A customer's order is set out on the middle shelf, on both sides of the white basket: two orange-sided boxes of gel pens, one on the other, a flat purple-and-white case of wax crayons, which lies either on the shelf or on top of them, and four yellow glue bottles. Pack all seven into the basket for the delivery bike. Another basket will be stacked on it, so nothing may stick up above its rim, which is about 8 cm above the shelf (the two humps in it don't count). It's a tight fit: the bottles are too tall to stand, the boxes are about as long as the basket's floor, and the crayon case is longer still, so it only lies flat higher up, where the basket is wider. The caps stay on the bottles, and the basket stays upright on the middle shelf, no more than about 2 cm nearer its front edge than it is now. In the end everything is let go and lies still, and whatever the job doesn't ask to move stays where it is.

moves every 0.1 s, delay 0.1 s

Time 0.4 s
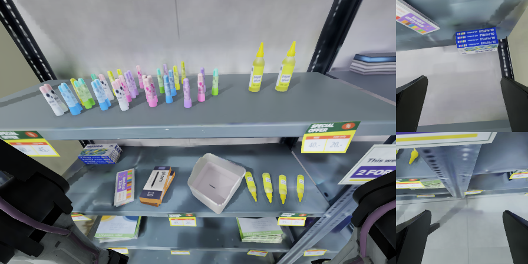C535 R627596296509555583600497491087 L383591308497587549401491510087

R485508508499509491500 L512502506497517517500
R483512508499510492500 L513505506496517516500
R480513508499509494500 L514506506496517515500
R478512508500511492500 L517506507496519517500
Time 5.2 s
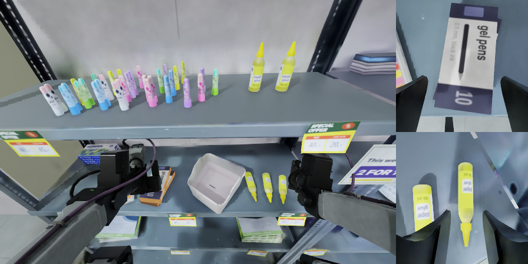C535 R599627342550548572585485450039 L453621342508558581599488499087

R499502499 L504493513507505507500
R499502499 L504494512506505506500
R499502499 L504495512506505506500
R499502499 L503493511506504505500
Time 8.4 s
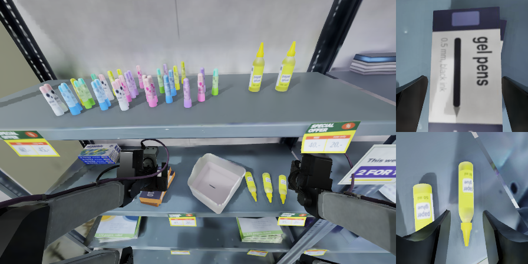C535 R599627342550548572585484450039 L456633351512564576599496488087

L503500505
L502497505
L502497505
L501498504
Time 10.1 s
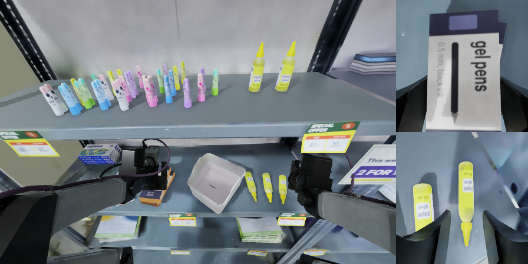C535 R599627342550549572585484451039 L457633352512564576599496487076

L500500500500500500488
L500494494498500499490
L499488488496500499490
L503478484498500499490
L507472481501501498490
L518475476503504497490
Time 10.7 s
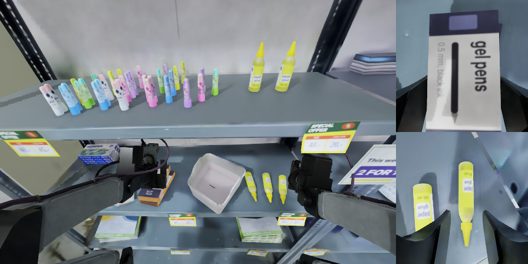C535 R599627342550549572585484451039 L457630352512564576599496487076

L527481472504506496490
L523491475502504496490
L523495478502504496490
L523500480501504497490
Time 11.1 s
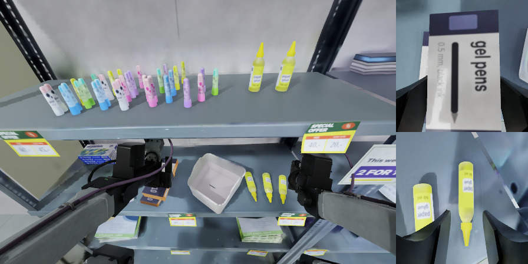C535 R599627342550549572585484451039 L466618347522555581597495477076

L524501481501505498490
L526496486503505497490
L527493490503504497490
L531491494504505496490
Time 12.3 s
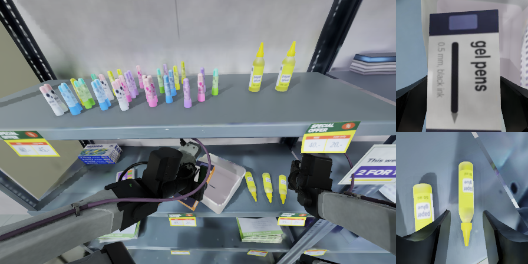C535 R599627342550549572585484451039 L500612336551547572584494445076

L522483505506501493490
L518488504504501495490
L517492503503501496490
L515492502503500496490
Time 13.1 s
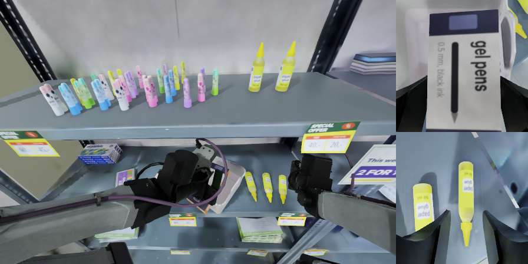C535 R599627342550549572585484451039 L511613334558546568578494438076

L510491504502499496490
L508492504502499496490
L506491505503498496490
L505489506503498495490
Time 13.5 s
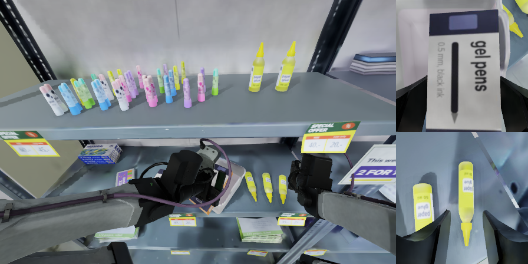C535 R599627342550549572586484451039 L513614333559547566577494436076

L504488506503497495490
L503489506503497495490
L503490505503497496490
L502491505502498496490
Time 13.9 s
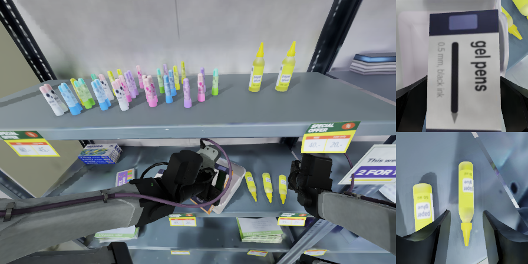C535 R599627342550549572586484451039 L513613334559545567577494437076

L502493503501499497490
L501495502
L500497501
hold
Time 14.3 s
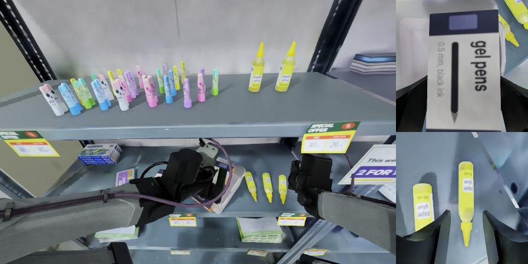C535 R599627342550549572586484451039 L514611334560543568577492437076

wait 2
R504507509501497500500 L503499503500501499490
R507514518502494500500 L507498507500502497490
R509520518500495501500 L511497510501502496490
R511517515500497501500 L513498510501503496490
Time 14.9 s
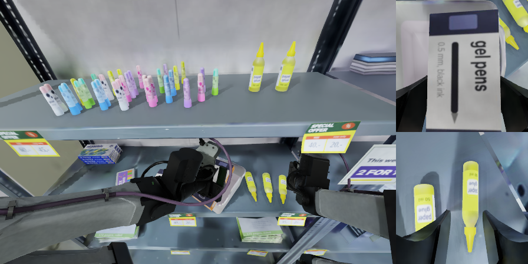C535 R599630344548550572587485453039 L515611335559542569578492438076

R510509513501499500500 L515499508500504496490
R510506511501500500500 L515498508500504496490
R511503509502503501500 L515500508500504496490
R514502507502506501500 L514502507499504496490
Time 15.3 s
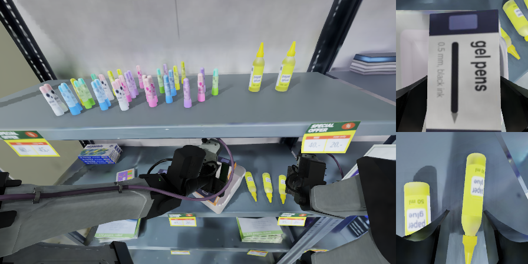C535 R600639345545555571588485455039 L518611340560540570578491438076

R512500505501506501500 L513505506497505497490
R510500502500505501500 L512507506496505497490
R507501500500504501500 L512509504495505498490
R507500500499504501500 L511513502493506498490
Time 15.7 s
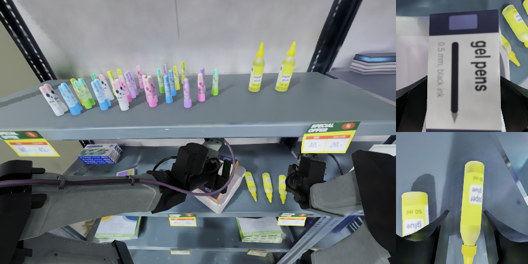C535 R602639347546553571588486454039 L520612343561540568577488438076

R507500499499504501500 L510517501490507499490
R507501499499504501500 L508520502488507500490
R506500499499503501500 L506523500485507501490
R504500499 L504528497483508503490
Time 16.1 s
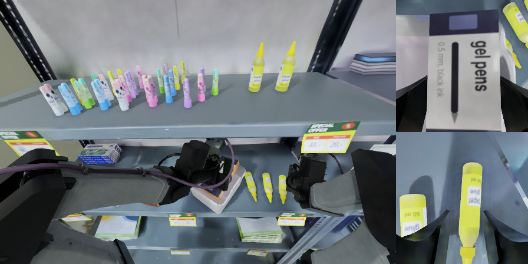C535 R602639347546553571587486453039 L522616346562543565576484437076

R502500498 L501532495481508504490
R501500499 L499537493479507505490
L498537491480507505490
L498536490481506505490
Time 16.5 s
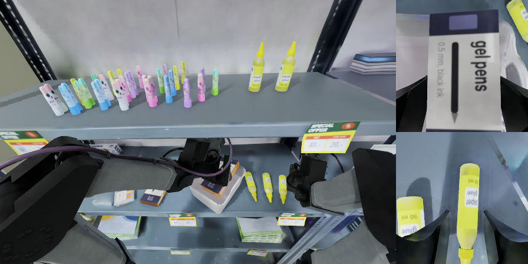C535 R603639347547554570587487452039 L523621350564551558575476438076

L499534489483506504490
L499532488486505504490
L499529487488504503490
L498525485490504503490
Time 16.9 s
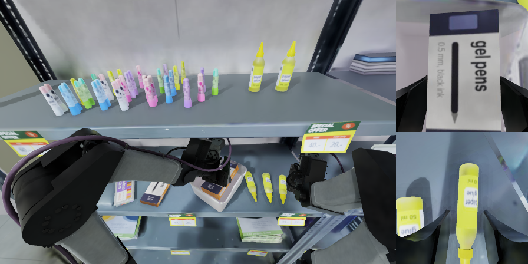C535 R603639347547554569586487451039 L524627351564557551574472439076

L498522485491503503490
L499522485492503503490
L499523484493503504490
L498525484493503504490
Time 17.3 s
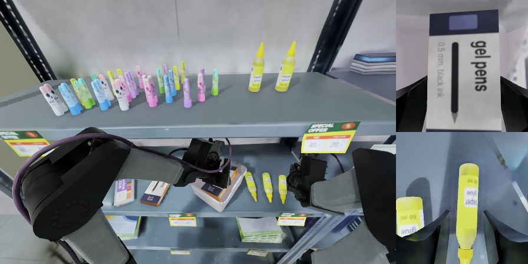C535 R603639347547554569586487451039 L523630350563560550575471440076

L498522485494503504490
L498520486494503504490
L497518487495502503490
L497517487495502503490
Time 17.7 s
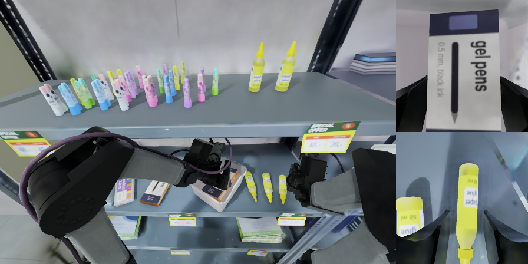C535 R603639347547554569586487451039 L524631350563561549575471440076

L497517487495502503490
L497517487495502503490
L496516488495502503490
L495513490496501502490
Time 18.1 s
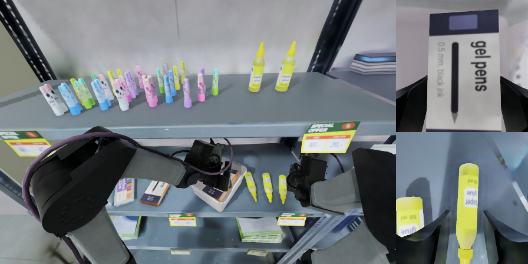C535 R603639347547554569586487451039 L524633349562562548575471440076

L497508493497501501490
L498504495
L500502497
L500502497
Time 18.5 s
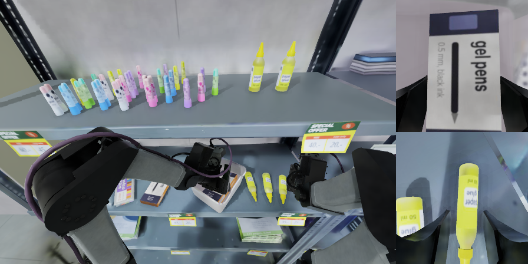C535 R603639347547554569586487451039 L523635347561564546575471440076

L500501497
L500501498
hold
hold
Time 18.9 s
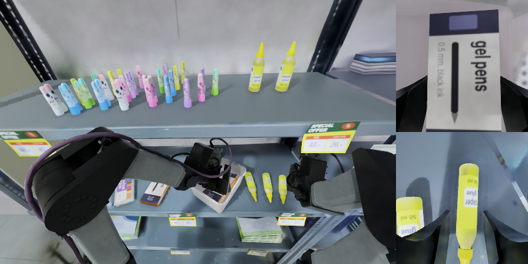C535 R603639347547554569586487451039 L523635347562564545574470440076

hold
hold
R500500500500500500474 L499501500500500501514
R500500499500500500474 L499501500500500501511
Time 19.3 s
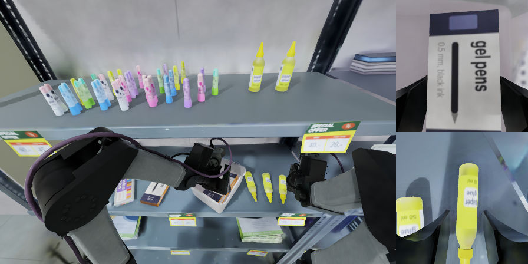C535 R603639347547554569586487451039 L523635347562564545574470440076

R500500500500500500484 L499501500500500501509
R500499501501500500489
R500499501501500500489
R500499501501500500490
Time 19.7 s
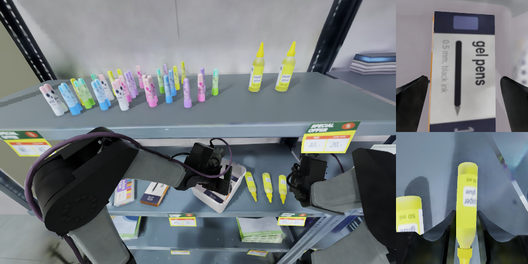C535 R603639347548555569586487451024 L523635347562564545574470440086

R497493492498502500490 L494492500501499500500
R494486484495504499490 L489483499502498499500
R484476481495506496490 L485468500508496498500
R475469484497507492490 L483454501513495497500
R466472489498505490490 L477449501518494496500
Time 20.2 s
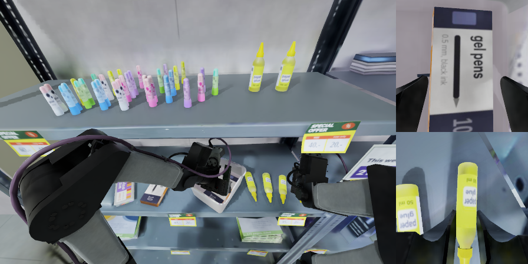C535 R601635342551556565584482450024 L522632345563562546574470440086

R467475491499505490490 L472453499521494496500
R476479492500506491490 L470466497519494498500
R478476494502506491490 L465477496516494500500
R476473496503506490490 L461483496514494502500
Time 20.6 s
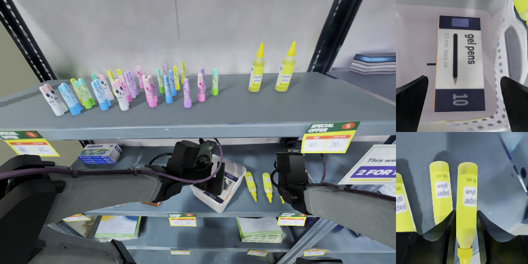C535 R588629340555553564583471453024 L515620341565551556574475437086

R475472497504504491490 L459487495512495503500
R473470498504503491490 L457489499511495503500
R473470497504503491490 L456492503509495504500
R471469498504502491490 L456496504507495504500
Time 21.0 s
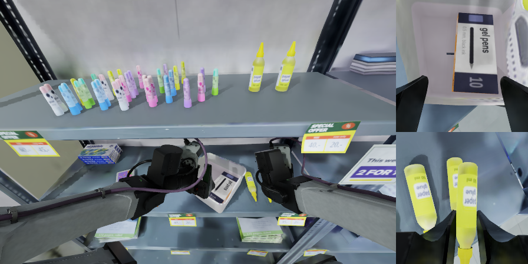C535 R578623339558548566581464455024 L503616340561545565577482439086

R470469499505502491490 L459499503506497505500
R471472499504502491490 L460502503506497505500
R470474499504501491490 L459505504505497505500
R482481498503502493490 L473504501504500504500
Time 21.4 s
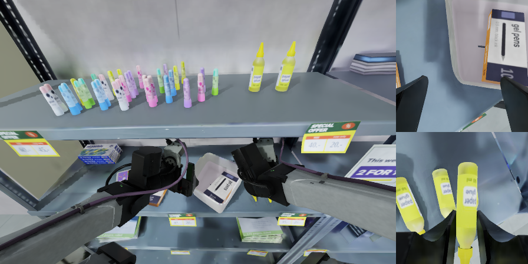C535 R565613340558541571581460457024 L489616342554544572583487446086

R482483498504502494490 L474504504505500504500
R478483499504501494490 L472505507506499504500
R469481502505499494490 L463507511507497505500
R464483505506498497490 L461507512507496506500
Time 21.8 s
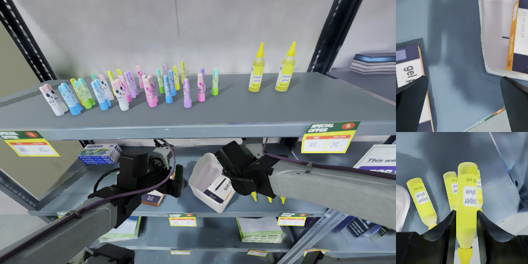C535 R557608341557537573581458458024 L478620344548546575586490451086

R466487505506499499490 L464506513508497506500
R466491506506500500490 L465507513508497506500
R476494504505501500490 L475502511508499505500
R474499505506501503490 L476504509506498505500
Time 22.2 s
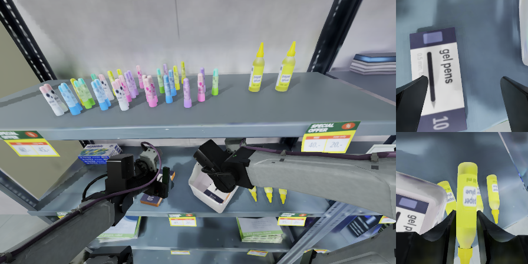C535 R544605343553535577583462460024 L465625346539548579591494459086

R470503506507501506490 L473507508505497505500
R464504507507501508490 L469508508504495504500
R461509510509502513490 L478504506504497504500
R463512511509504517490 L491496506506501503500
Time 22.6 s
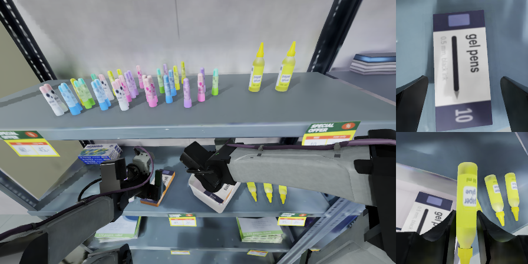C535 R534606345550535579586470459024 L456631347532552579594494466086

R472512508507503515490 L499490506508503503500
R472514508506503516490 L500491506507503502500
R472515507506503517490 L499492505506502502500
R470516508505503517490 L499492505506502502500
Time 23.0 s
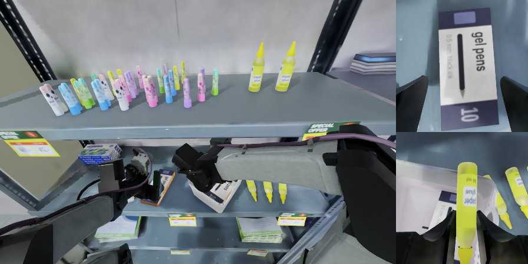C535 R527609347548537579588484454023 L455631347532551580594495465086

R472515507505502516490 L499493504505501502500
R475513507504502513490 L499495503504500501500
R477511506504501511490 L499496502
R479510506503501509490 L499496501
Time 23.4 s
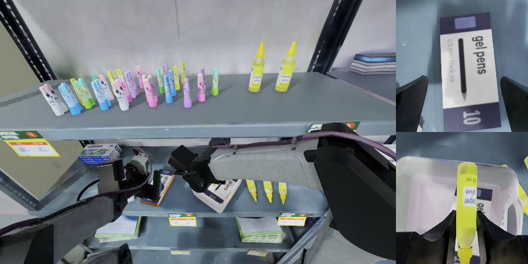C535 R522613349546541579587495452023 L455630348532549581593498464086

R480510505503501508490 L499497501
R481509505502501507490
R481509505502500507490
R483509504502500506490
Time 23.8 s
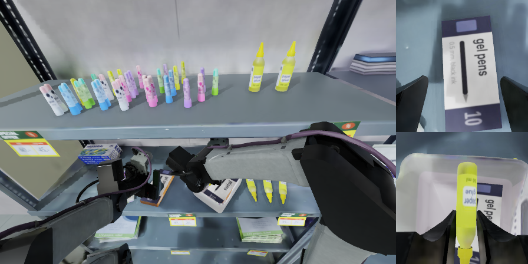C535 R520615350545542579587500450023 L454629348532547582593499464086

R485507503502500505490
R487506502502500504490
R488505502502500503490
R489504502502499503490
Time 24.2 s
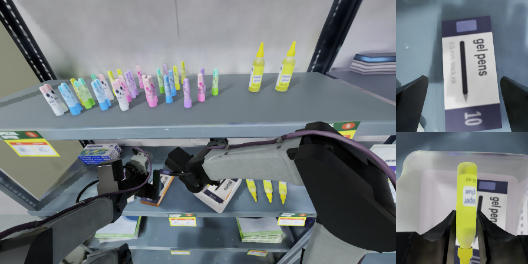C535 R518616350544543579586503450023 L454629348532547582593499464086

R489504502
R490504502
R492504501
R495502501
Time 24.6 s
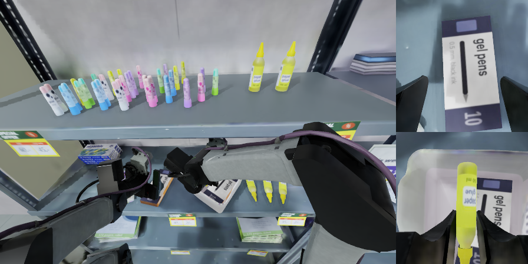C535 R517617350543543579587505450023 L454629348532547582593499464086

R497500502
R498499501
hold
hold
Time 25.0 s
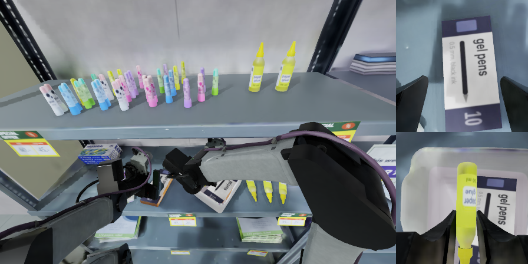C535 R516617350542543580587506450023 L454629348532547582593499464086

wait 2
R503510508498500501490
R505518515497500503490
R506524518496499504490
R510522515496499502490
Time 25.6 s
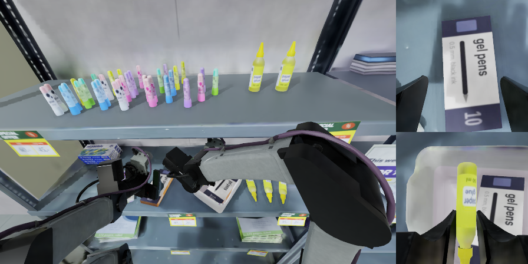C535 R514618352541544580587509451023 L454629348532547582593499464086

R509523509495498501490
R505521505495498501490
R505521503495498501490
R507520502495498500490
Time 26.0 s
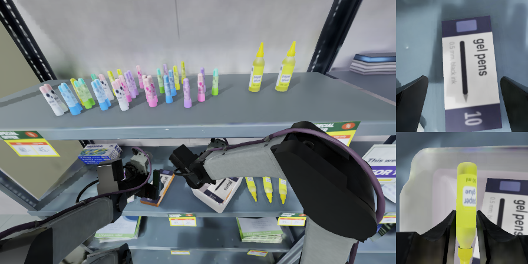C535 R515624357539548579586512450023 L454629348532547582593499464086

R508517500495499499490
R507516499496499499490
R505516498496499500490
R504516497496499501490
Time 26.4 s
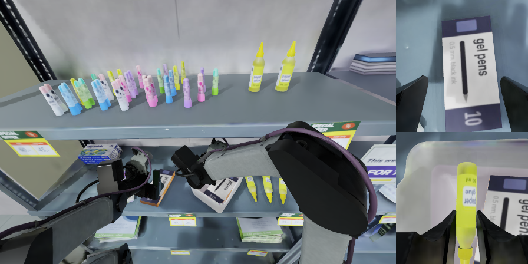C535 R515627357537551578586513451023 L454629348532547582593499464086

R504516496496500500490
R506514497497500500490
R507511497
R507508498
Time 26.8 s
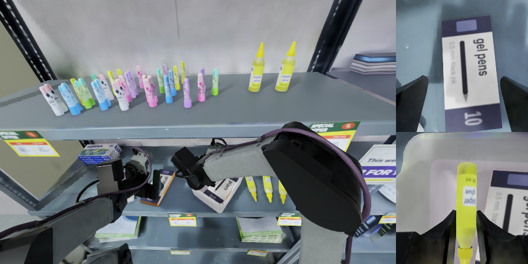C535 R514629357536553577586513451023 L454629348532548582593499464086

R508508498
R508507497
R508507497
R507506498
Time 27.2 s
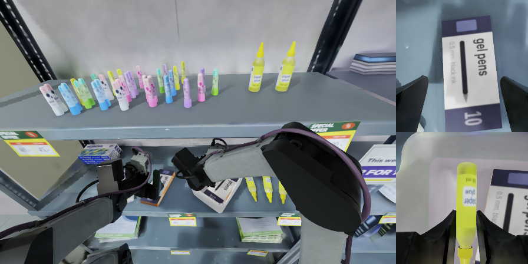C535 R514630357535553577586513451023 L454629348532548582593499464086

R504502500
R502500500
hold
hold
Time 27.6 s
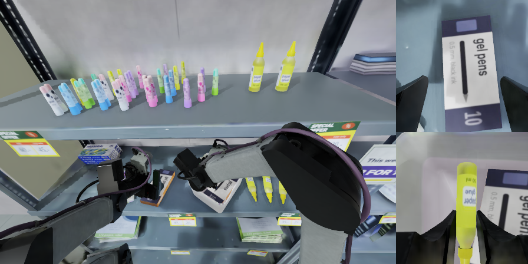C535 R516631356536554576586512451023 L454629348532548582593499464086

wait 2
R499497499503503500490
R498495498505506501490
R498495497505508501490
R500495497505510501490
R499498499502508500490
R499500500500507500490
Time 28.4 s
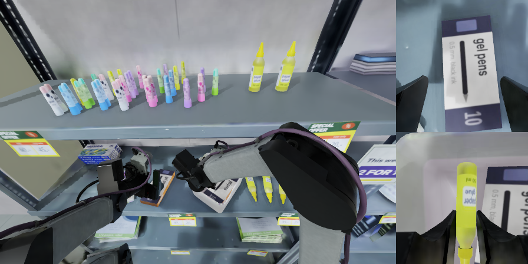C535 R515631356538553576582518446023 L454629348532548582593499464086

R501500500500505499490
R502499499500503498490
R502498498500502497490
R502498498500501497490
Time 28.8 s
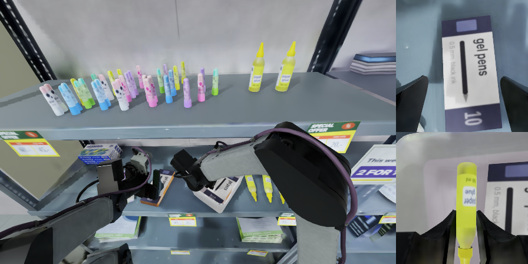C535 R514632357540554574580520443023 L454629348532548582593499464086

R502498498499501497490
R502498499500501497490
R501498499500501497490
R500498500
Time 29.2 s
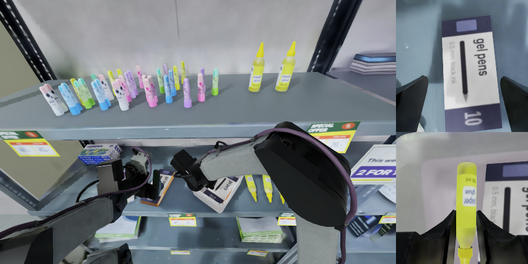C535 R515632356541554574579519442023 L454629348532548582593499464086

hold
hold
hold
hold
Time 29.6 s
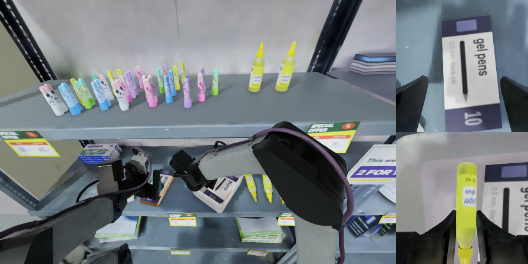C535 R515631356542553574579517442023 L454629348532548582593499464086

hold
hold
R500500500500500500514
R500500500500500500509
